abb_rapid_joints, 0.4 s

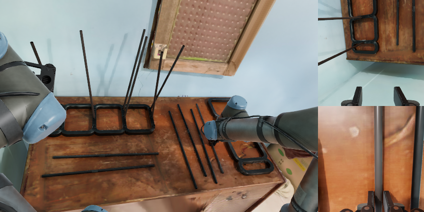R joints -86 -109 -122 -37 89 187, 497 -408 13, 0 0 -100, 4 100 0, 16. L joints -45 -52 -111 -82 71 133, 375 368 441, 49 2 -87, -87 6 -49, 46. Camera -110 198 920, 67 -28 -69, -20 -96 20
T_ROB_R: MoveAbsJ [-85.5,-108.8,-122.5,-37.4,88.9,186.7], vmax, fine, tool0;
T_ROB_R: g_MoveTo 16.4;
T_ROB_L: MoveAbsJ [-45.4,-52.3,-110.8,-82.5,71.1,132.9], vmax, fine, tool0;
T_ROB_L: g_MoveTo 46.2;

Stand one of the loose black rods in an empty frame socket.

T_ROB_R: MoveAbsJ [-85.5,-108.8,-122.3,-37.7,88.8,186.7], vmax, fine, tool0;
T_ROB_R: g_MoveTo 0.0;
T_ROB_L: MoveAbsJ [-45.2,-52.3,-110.7,-82.8,70.6,153.8], vmax, fine, tool0;
T_ROB_L: g_MoveTo 46.4;
